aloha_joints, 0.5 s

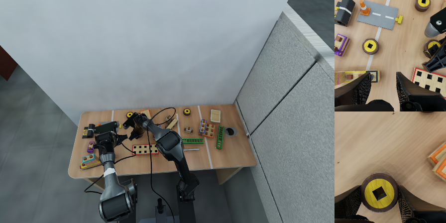R joints 36 116 -79 4 45 -15, 337 118 31, 15 19 -97, 77 -64 0, 51. L joints 15 61 -48 1 59 -1, 222 229 166, 37 12 -92, 32 -95 0, 37. Camera -173 -37 1026, 56 -3 -83, -4 -100 0
[0.265, 1.057, -0.833, 0.017, 1.035, -0.019, 0.38, 0.631, 2.020, -1.377, 0.070, 0.791, -0.263, 0.52]

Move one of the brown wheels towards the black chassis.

[0.265, 1.057, -0.833, 0.017, 1.035, -0.019, 0.39, 0.628, 2.026, -1.346, 0.087, 0.728, -0.271, 0.11]
